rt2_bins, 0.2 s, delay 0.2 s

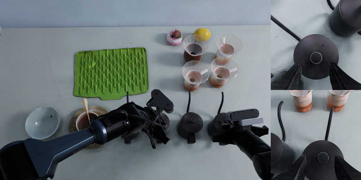R 251 -251 127, 69 12 -72, 18 -98 0, 39. L 249 -15 118, 29 -29 -91, -72 -70 -1, 40. Camera -1 6 862, 44 6 -90, 5 -100 -4

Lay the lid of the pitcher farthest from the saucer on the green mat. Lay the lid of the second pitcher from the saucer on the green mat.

0 131 129 125 128 128 128 153 130 125 127 128 128 122 153
